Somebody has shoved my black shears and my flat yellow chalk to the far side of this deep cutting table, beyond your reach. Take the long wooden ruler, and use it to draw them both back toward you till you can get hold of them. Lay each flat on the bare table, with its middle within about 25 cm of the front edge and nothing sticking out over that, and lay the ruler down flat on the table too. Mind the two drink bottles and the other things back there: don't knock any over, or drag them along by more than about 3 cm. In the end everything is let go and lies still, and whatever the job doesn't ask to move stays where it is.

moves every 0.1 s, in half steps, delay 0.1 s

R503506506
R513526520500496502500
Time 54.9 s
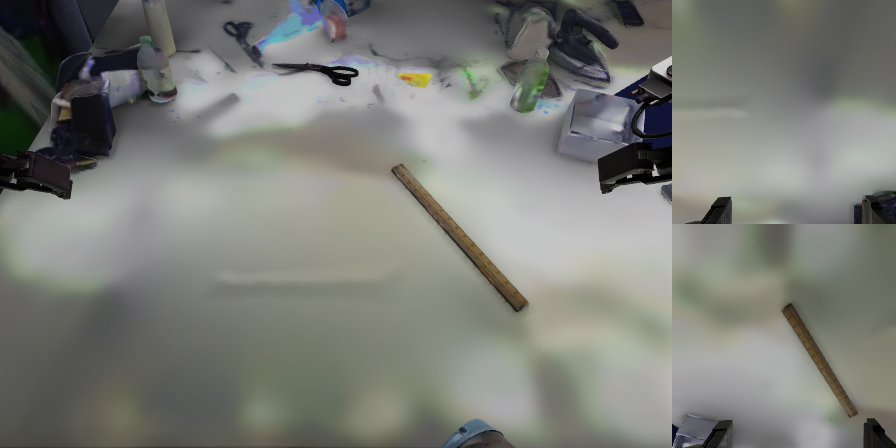C551 R591605347501588547400500502088 L409608347502589546400501503088

R528556540502490502500
R544592564505482503500
R557632585507476505500
R562672596509470505500
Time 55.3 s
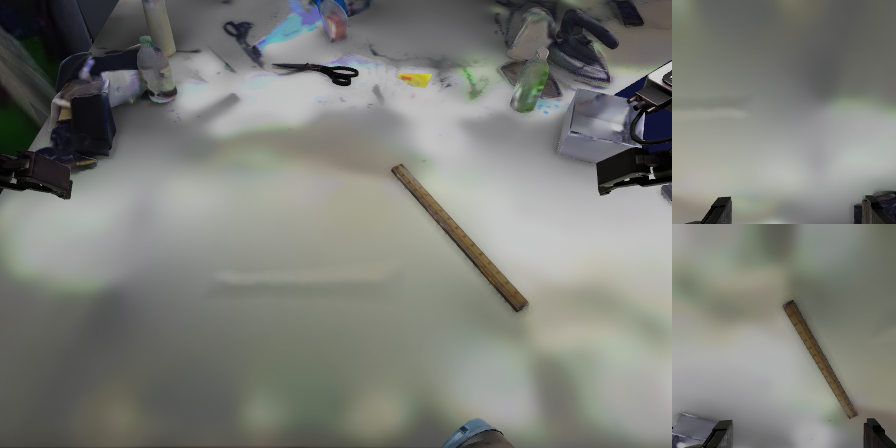C551 R593611351498588548400499498088 L409608347502589546400501503088

R561706600511464506500
R552734594513460506500
R536688568511470506500
R522700555513468506500
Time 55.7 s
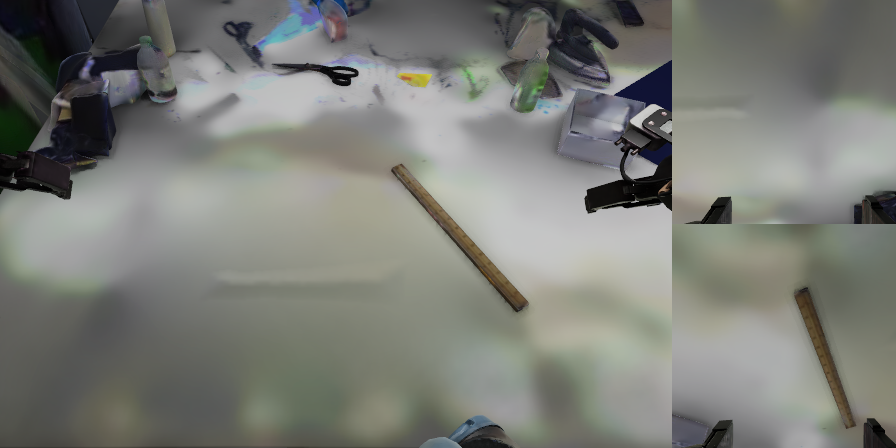C551 R601633363489586551401497484088 L409608347502589546400501503088

R506708542515468506500
R490724530519464505500
R472730516521462505500
R456720500523464505500
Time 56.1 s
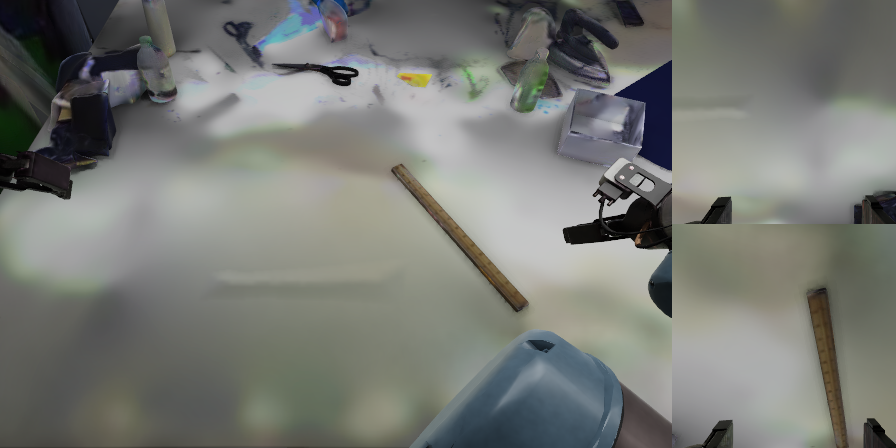C551 R602659369480582553405496470088 L409608347502589546400501503088

R441700486523466505500
R432670477523470505500
R431638472521474503500
R437604473518480501500
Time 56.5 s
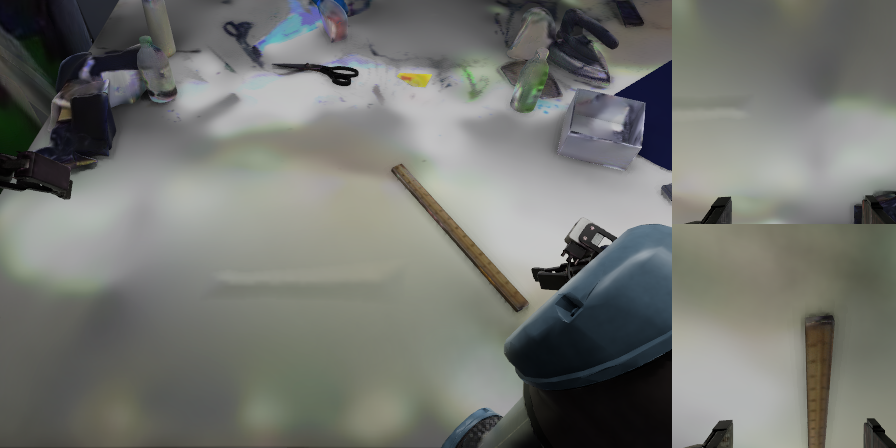C551 R596684369470576557410497457088 L409608347502589546400501503088

R450572477514486502500
R467544484508492501500
R480524491506496501500
R491512495
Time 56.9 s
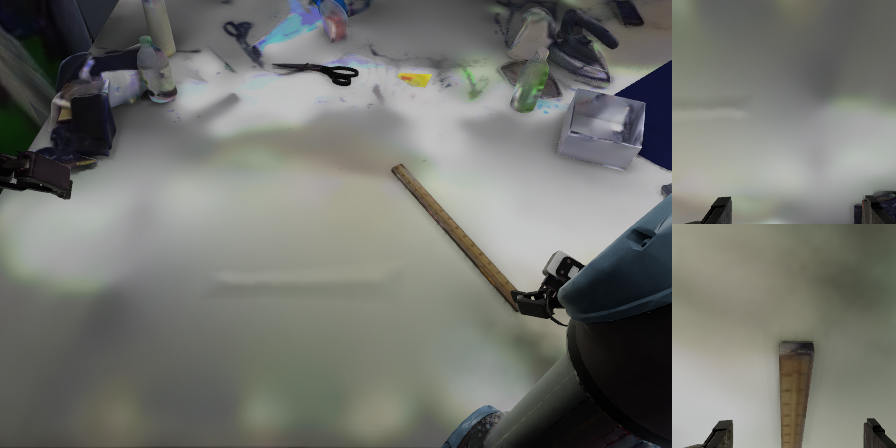C551 R590694366466572560413500450088 L409608347502589546400501503088

R496506499
hold
hold
hold
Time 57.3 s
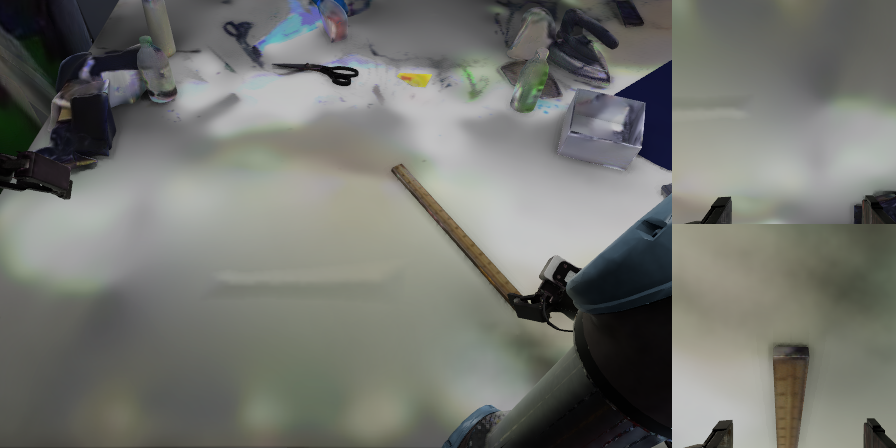C551 R589695366465572560413500450088 L409608347502589546400501503088

hold
hold
hold
R500512502498500500478
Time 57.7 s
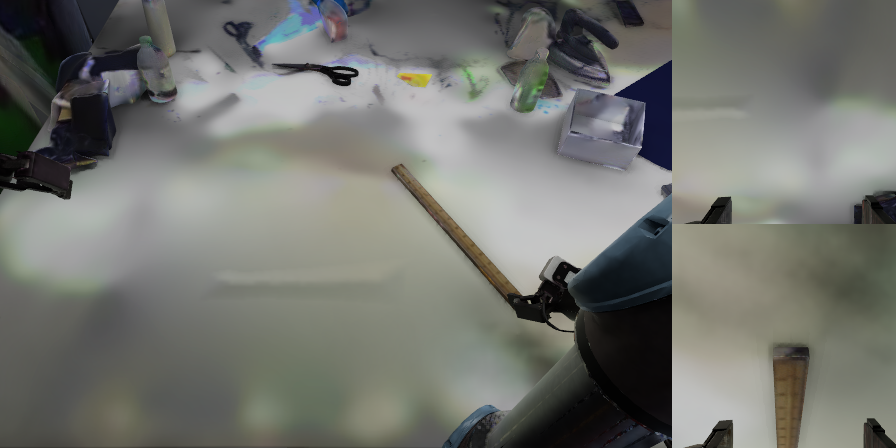C551 R589695366465572561413500450088 L409608347502589546400501503088

R501522504498500500478
R499534506498500500478
R499542510
R499546510500500500489
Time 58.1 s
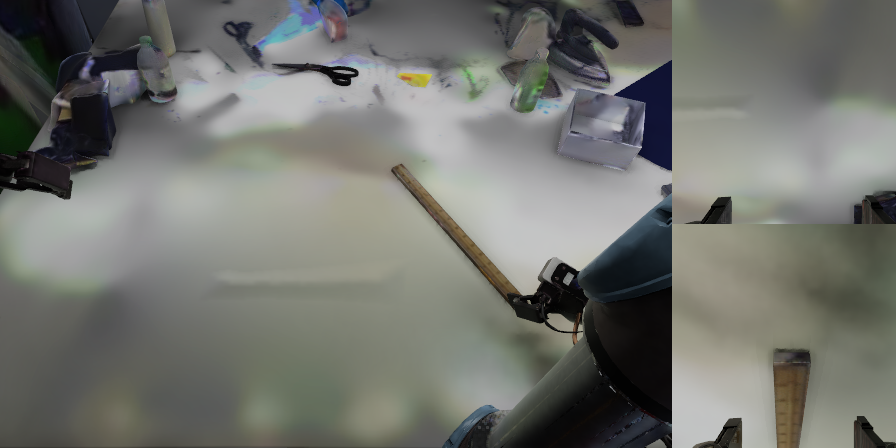C551 R589697366465572560413500450071 L409608347502589546400501503088

R497548510
R497546510
R497546507500500500489
R499546504500500500489
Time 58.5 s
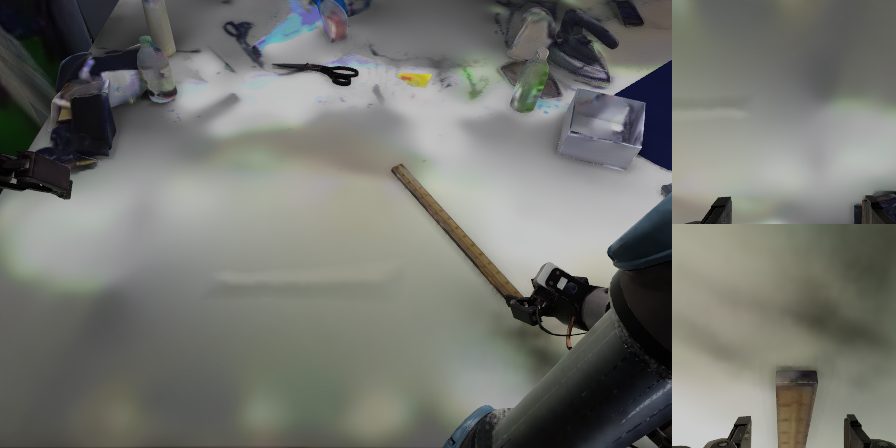C551 R589703367465572560413500450066 L409608347502589546400501503088

R498538502500500500489
R498530502
R498524500500500500493
R498516500
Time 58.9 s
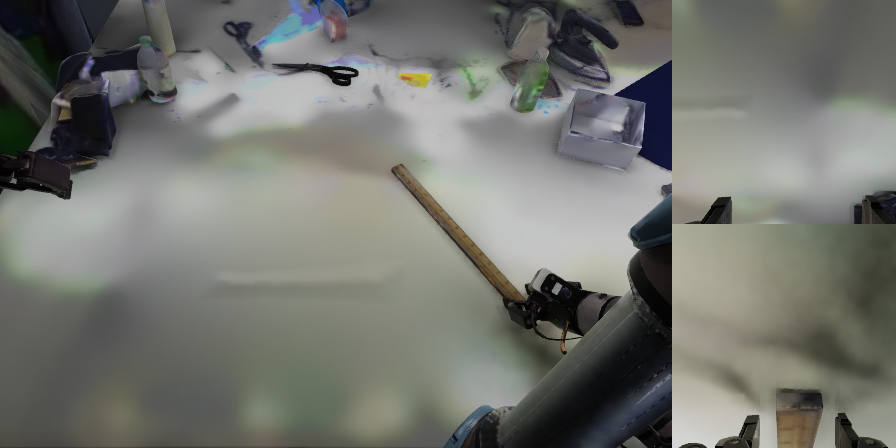C551 R589707368465572560413500450055 L409608347502589546400501503088

R498510500
R498506500500500500460
R498504500500500500460
R498502500500500500460
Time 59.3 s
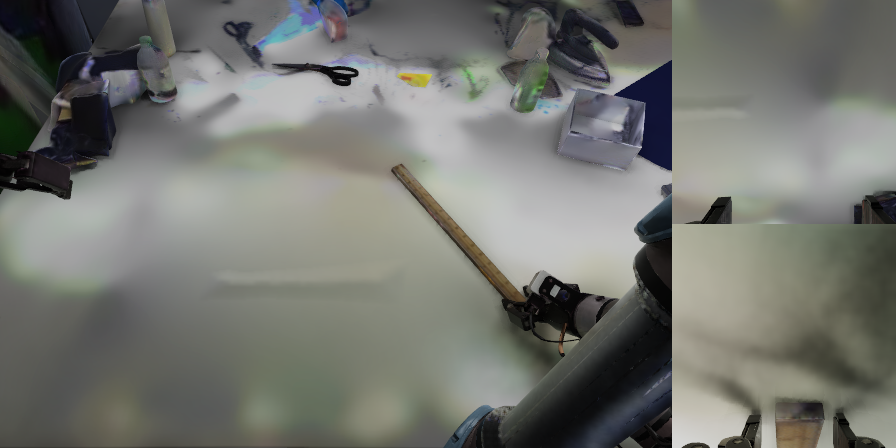C551 R589709368465572560413500450052 L409608347502589546400501503088

R500500500500500500460
R500500500500500500460
R500496498498500500470
R500496498498500500470
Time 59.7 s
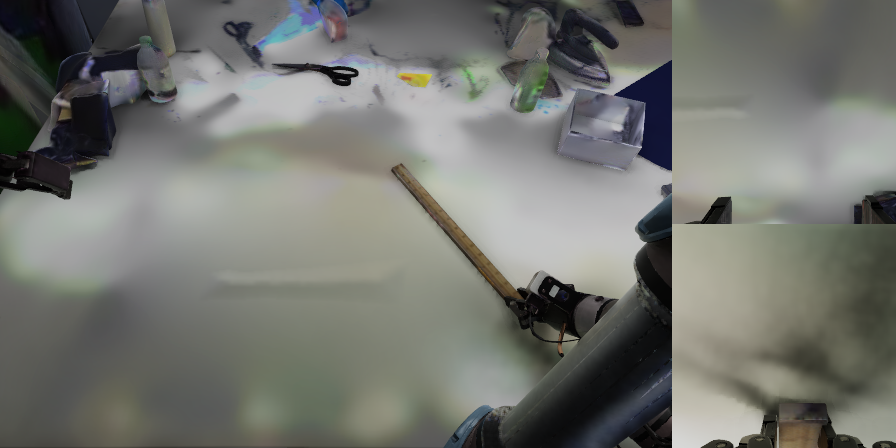C551 R589709368465572561413500450031 L409608347502589546400501503088

R500496498498500500470
hold
hold
hold
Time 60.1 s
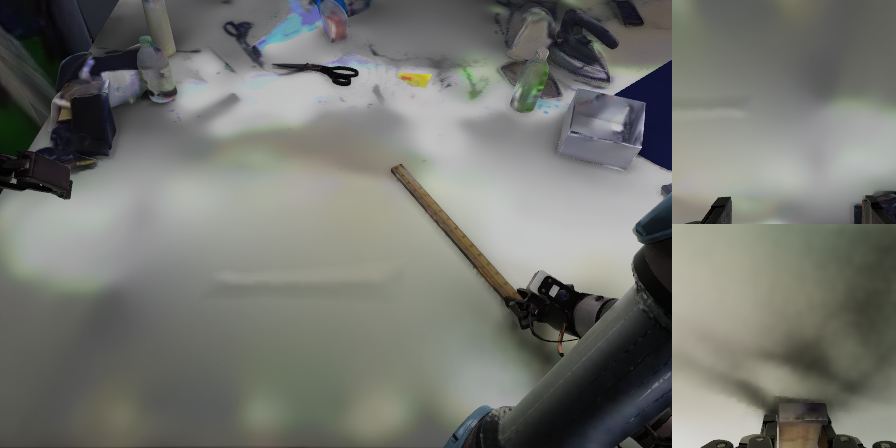C551 R589709368465572560413499450031 L409608347502589546400501503088

hold
R502488502
R502476502502500500490
R500466500504500501490
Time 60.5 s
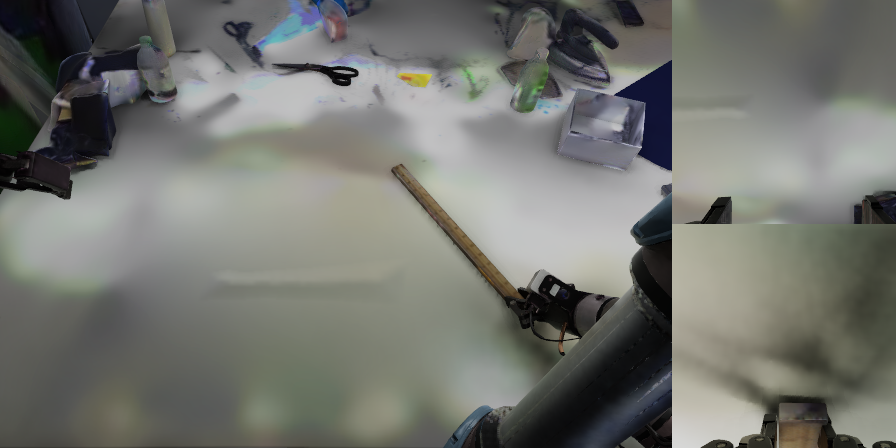C551 R589708368465572560413499450031 L409608347502589546400501503088

R500458500
R500454500507500503490
R499452504504496501490
R497452507504494501490
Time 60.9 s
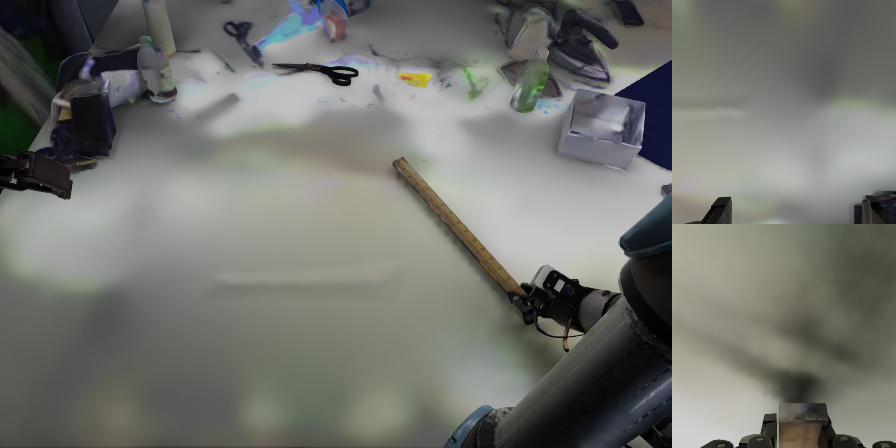C551 R589703368465571561413500450031 L409608347502589546400501503088

R497452510502492502490
R498454514502492502490
R498460512502492502490
R496460515502492502490
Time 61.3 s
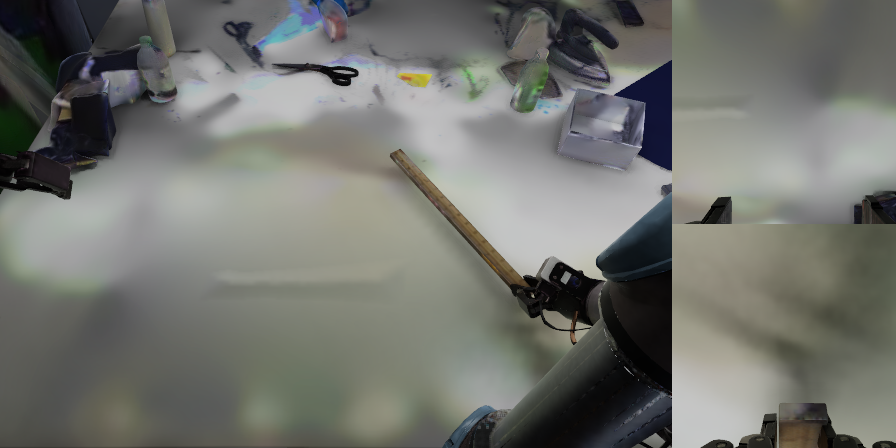C551 R589698369463570561415500448031 L409608347502589546400501503088

R496460515502492500490
R496458517502492500490
R496456517502490500490
R496460515502492500490
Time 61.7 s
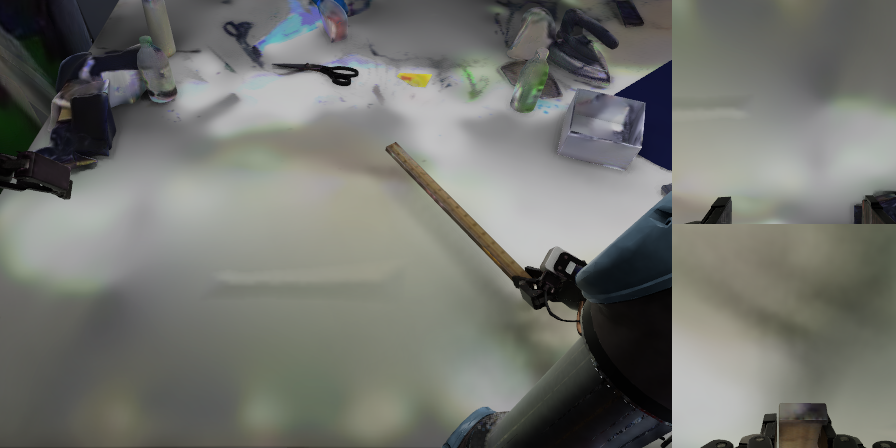C551 R589693370460570560416500445031 L409608347502589546400501503088

R496460515502492502490
R496460515502492502490
R496458515500490502490
R496456517500490502490
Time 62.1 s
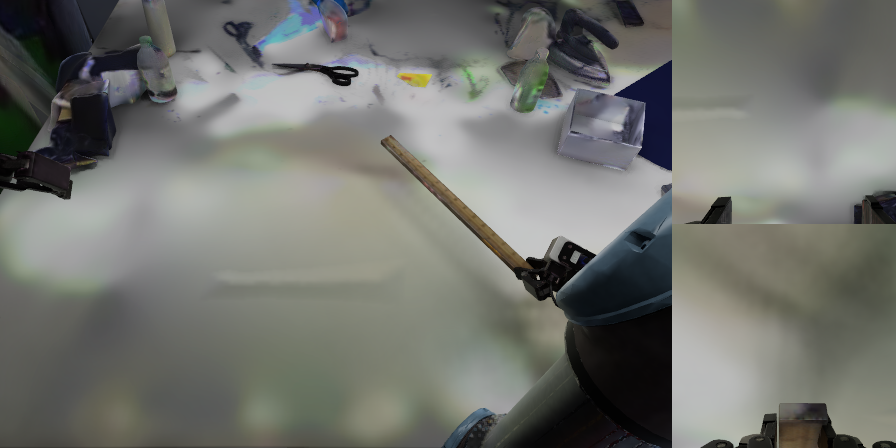C551 R588688372458569559418500442031 L409608347502589546400501503088

R498460514500490500490
R498460514502492500490
R498460514502492500490
R496458517502490502490
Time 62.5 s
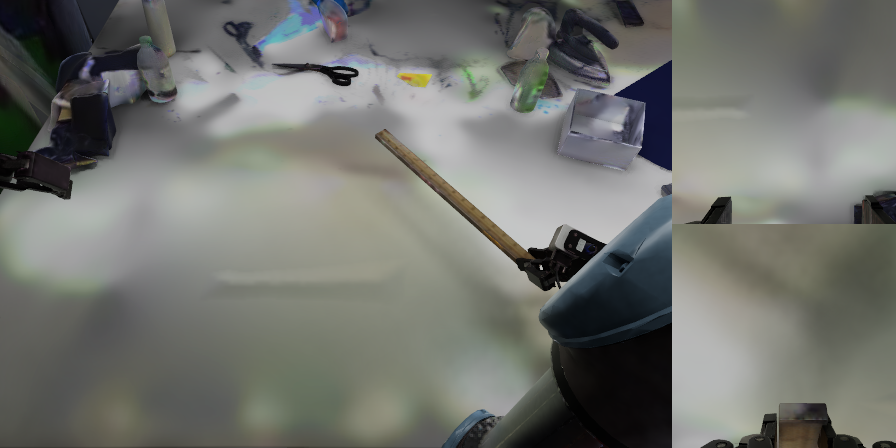C551 R588683374456569557421500439031 L409608347502589546400501503088

R496456517502490502490
R496460515502492502490
R497472510502494500490
R499482506
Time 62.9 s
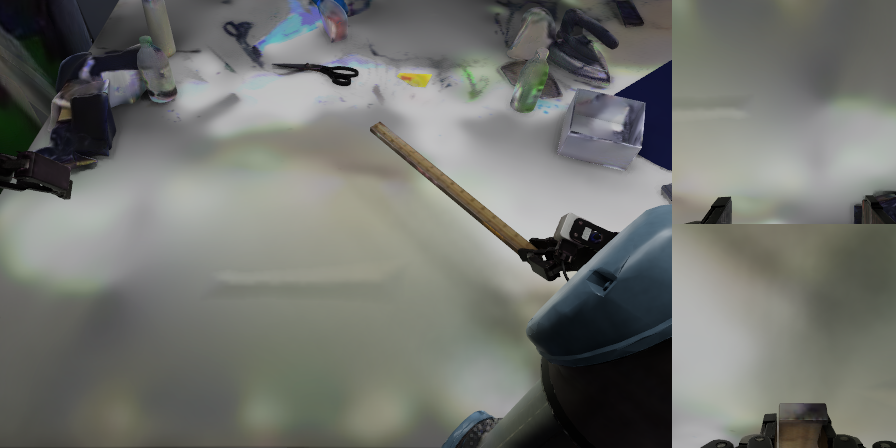C551 R588678376453568556423500436031 L409608347502589546400501503088

R499490504
R500496502
hold
hold
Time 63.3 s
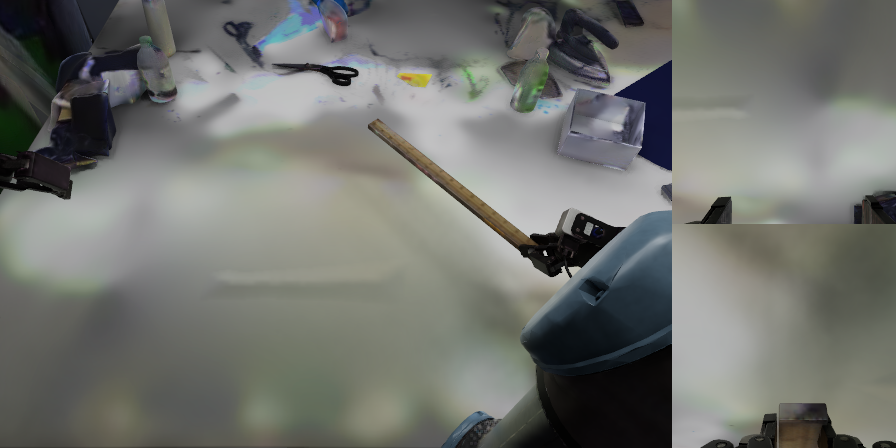C551 R587676376453568556424500435031 L409608347502589546400501503088

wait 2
R503500506
R509496519
R522490539498500500490
R534484566
R546480596496498499490
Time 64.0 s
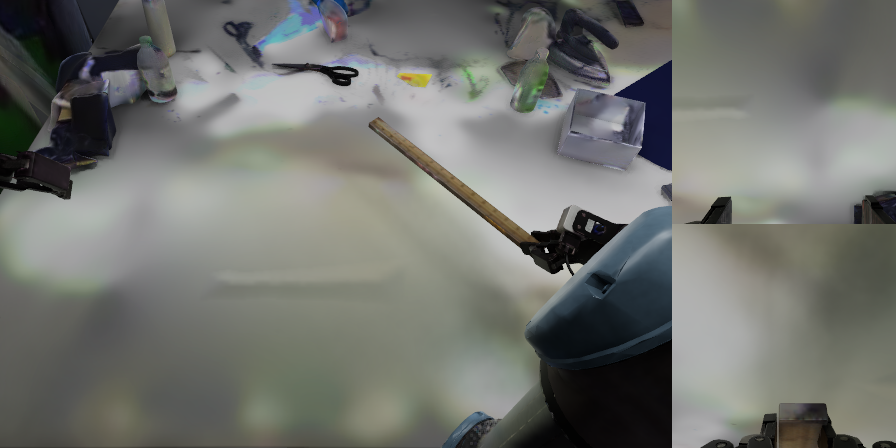C551 R589675378453568556424500435031 L409608347502589546400501503088

R556478625
R563478655
R563482683496500499490
R560488708495500497490
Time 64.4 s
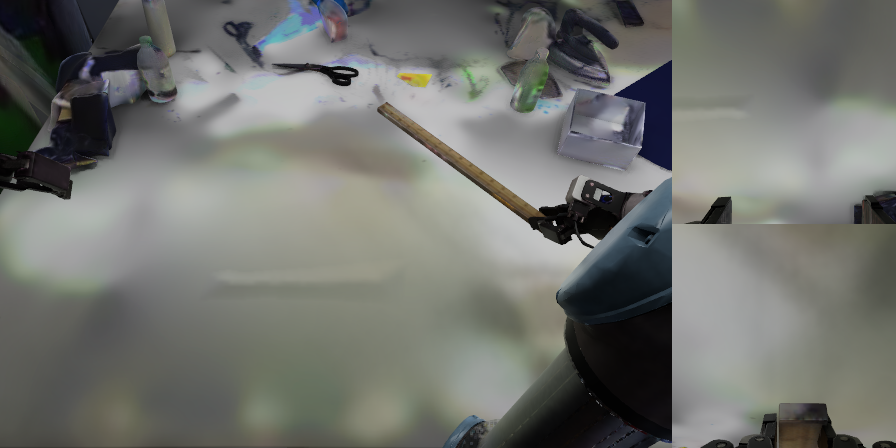C551 R595672392453569554424500434031 L409608347502589546400501503088

R552496731
R538506747
R520518762
R509518703
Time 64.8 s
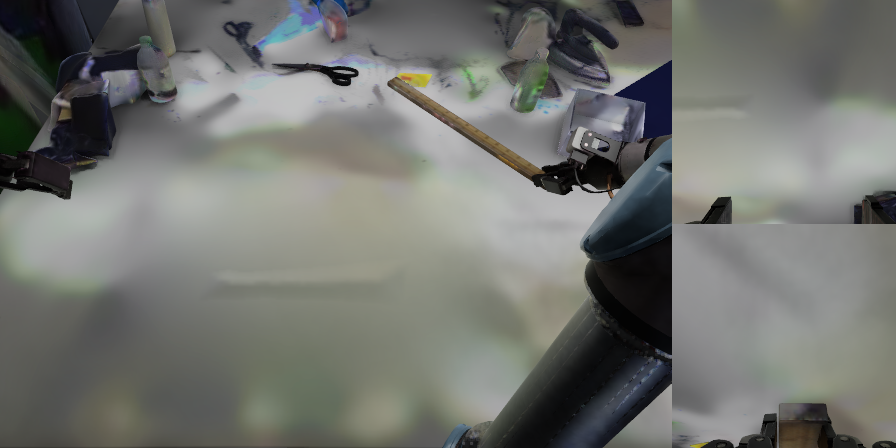C551 R602671419454571553425500434031 L409608347502589546400501503088

R493530705498500498490
R476540710
R458552726
R437564735
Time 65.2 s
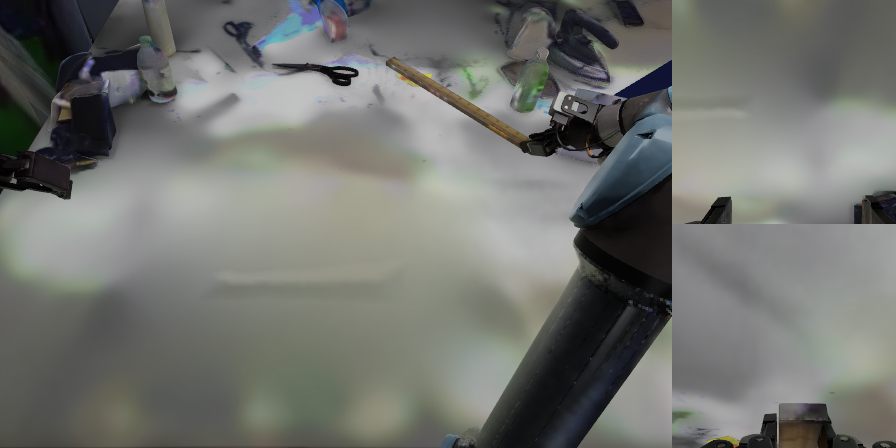C551 R602674445454571553425500434031 L409608347502589546400501503088

R418574732
R402582720500502502490
R391586700
R384586678502502502490
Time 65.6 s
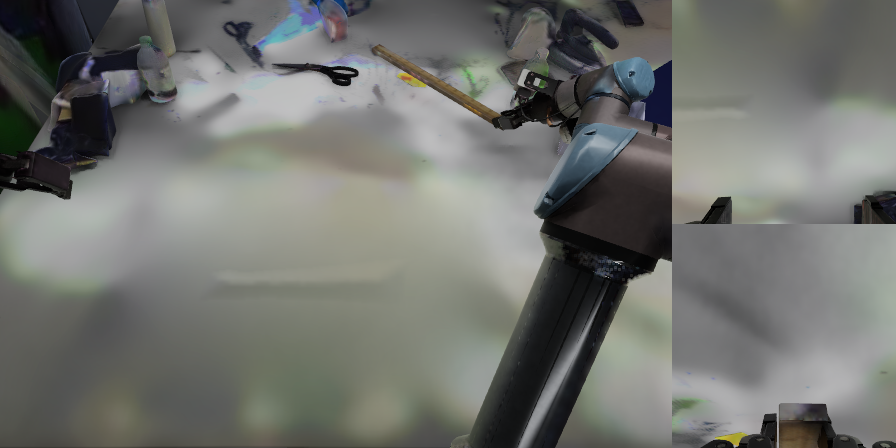C551 R593682473454571553425500434031 L409608347502589546400501503088

R383582652
R389576627502502502490
R399568601
R416556577503502504490
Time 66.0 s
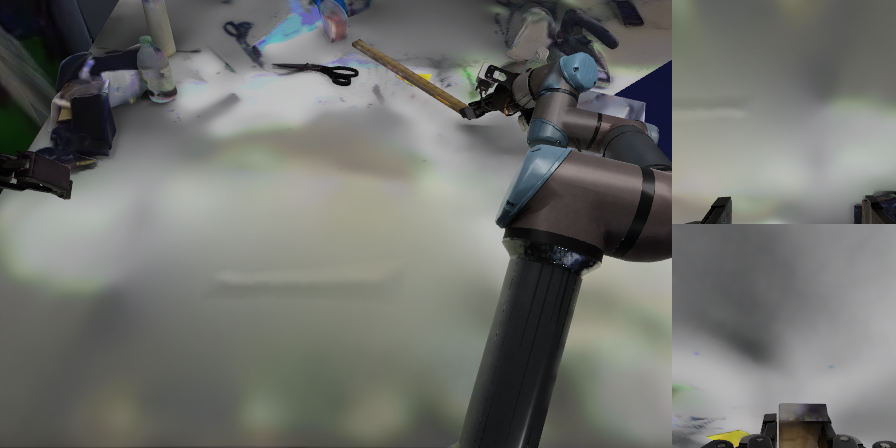C551 R580692493454571554424500435031 L409608347502589546400501503088

R437542554
R460528532
R476518518
R489510510
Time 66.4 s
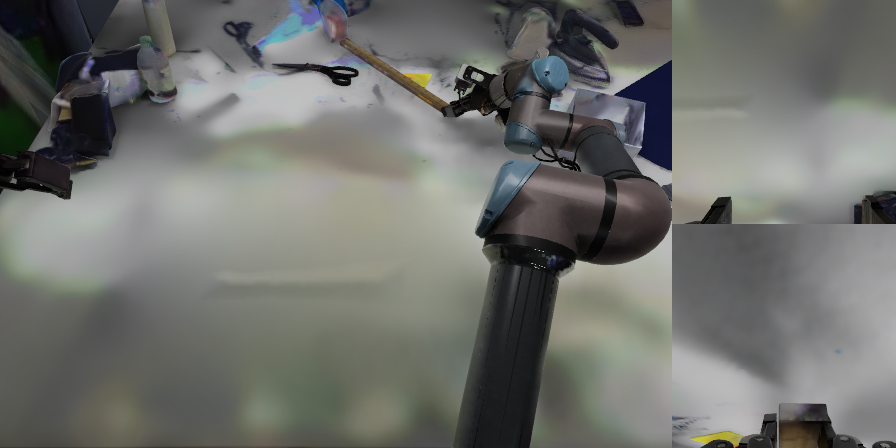C551 R572697500453570555424500435031 L409608347502589546400501503088

R495506505
R498504502
hold
hold
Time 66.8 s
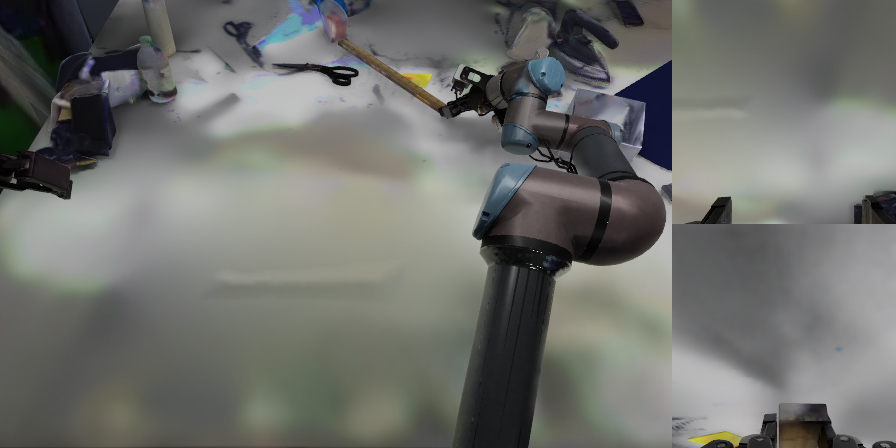C551 R570698501453569555424500435031 L409608347502589546400501503088

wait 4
R499508508
R500518516
R499526524
R498532529498500498490
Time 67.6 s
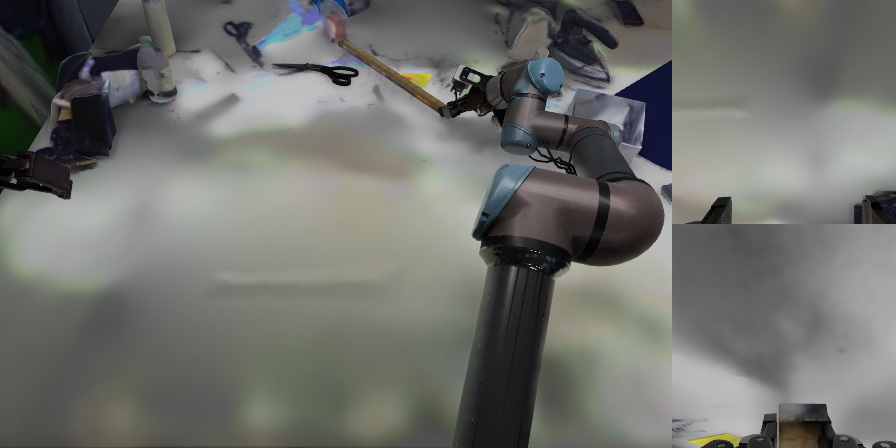C551 R571699502453569555424500435031 L409608347502589546400501503088

R496534531
R498534531
R497538523497500496490
R498542514495500497490
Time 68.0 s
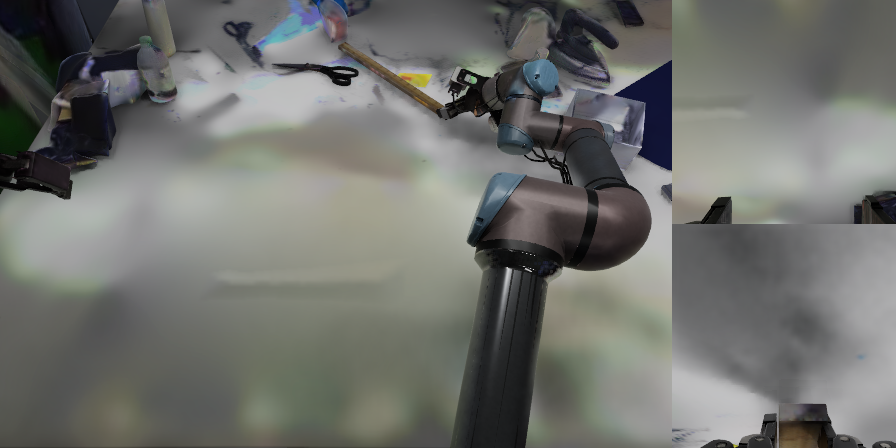C551 R570703506454570554424500435031 L409608347502589546400501503088

R499540508493500495490
R493530493495498497490
R485520482
R480512471498496498490
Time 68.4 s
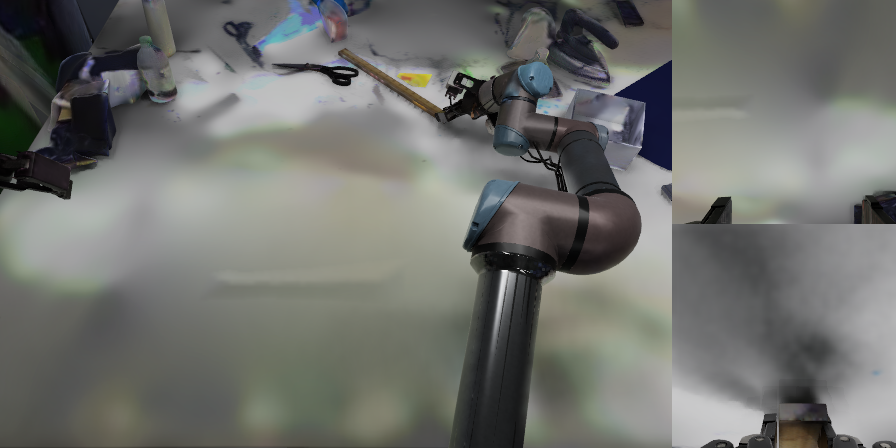C551 R570707507455572553424500435031 L409608347502589546400501503088

R477504467
R475492465500494498490
R474492463500494500490
R474492461500494500490
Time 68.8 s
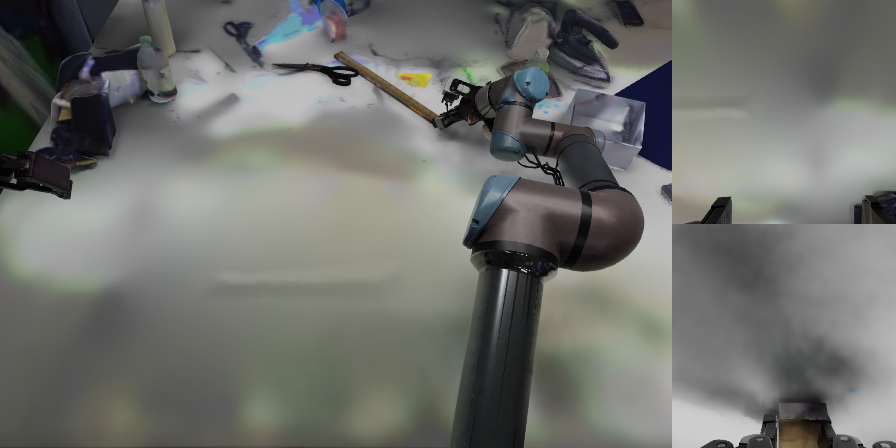C551 R568709503454573552425499434031 L409608347502589546400501503088

R472492460502492500490
R472492460502492500490
R472492458502492500490
R472492458502492500490
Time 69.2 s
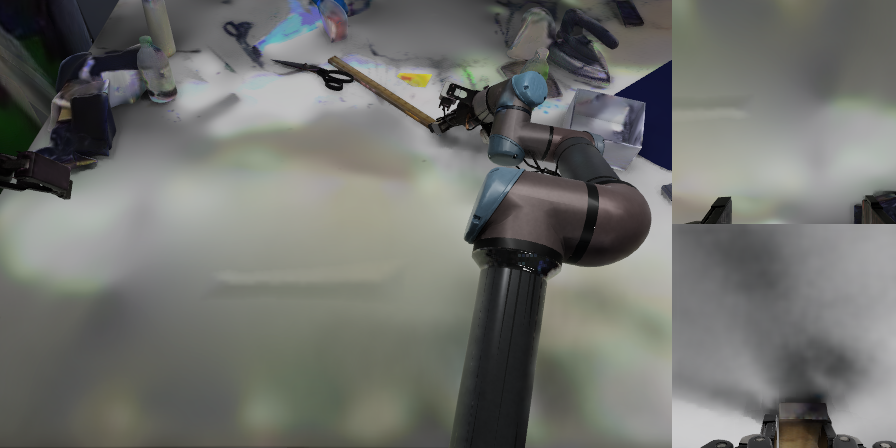C551 R565709498453573550427499432031 L409608347502589546400501503088

R474492457502494500490
R474492457500494500490
R474492457500494500490
R479492467
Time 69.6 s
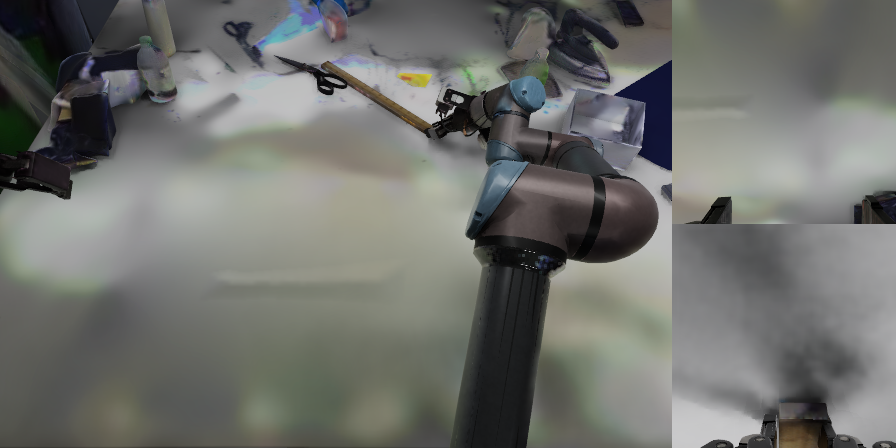C551 R562709493452573549428500430031 L409608347502589546400501503088

R476492487
R475492506
R471492520
R470492531
